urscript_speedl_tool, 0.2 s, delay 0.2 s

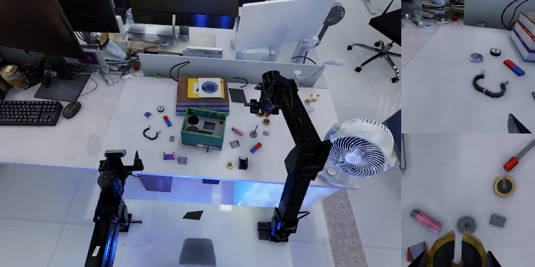R 279 761 580, 2 94 34, 100 0 -5, 46. L -286 814 395, -1 23 97, 100 -4 2, 88. Camera 932, 2 85 52, 100 -2 0

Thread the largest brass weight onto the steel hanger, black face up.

speedl(in_tool([-0.113, 0.011, 0.061, -0.03, -0.03, 0.02]), a=5) # right
rq_move(153) # right
speedl(in_tool([0.000, 0.000, 0.000, 0.00, 0.00, 0.00]), a=5) # left
rq_move(0) # left
